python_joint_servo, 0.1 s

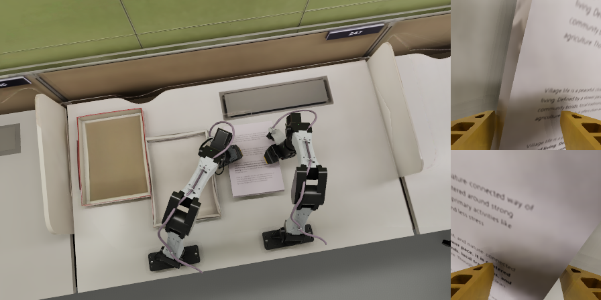R joints -12 116 81 -69 -20 -27, 321 -238 54, -15 39 -91, 19 -89 -41, 53. L joints -34 120 88 -42 17 -50, 353 -63 59, 6 -39 -92, 22 -89 39, 51. Camera 81 10 1431, 22 -4 -98, -18 -98 0
right.servo_j([-0.204, 2.029, 1.416, -1.204, -0.349, -0.466])
right.gripper.move(0.053)
left.servo_j([-0.589, 2.090, 1.532, -0.730, 0.303, -0.864])
left.gripper.move(0.051)

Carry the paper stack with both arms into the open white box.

right.servo_j([-0.162, 1.947, 1.463, -1.273, -0.466, -0.455])
left.servo_j([-0.604, 2.027, 1.594, -0.764, 0.380, -0.865])
left.gripper.move(0.050)
